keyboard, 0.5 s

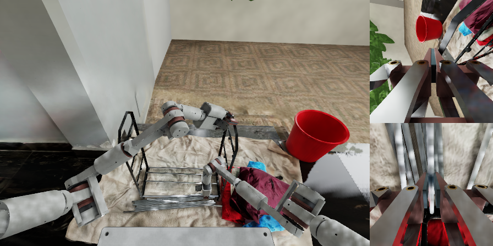R 114 1009 419, 5 100 6, -1 -6 100, 8. L 192 486 490, 74 55 39, -48 84 -26, 0. Base. Camera 1045, 0 71 71, 100 0 0

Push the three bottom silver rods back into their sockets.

R> r1 s3 x4
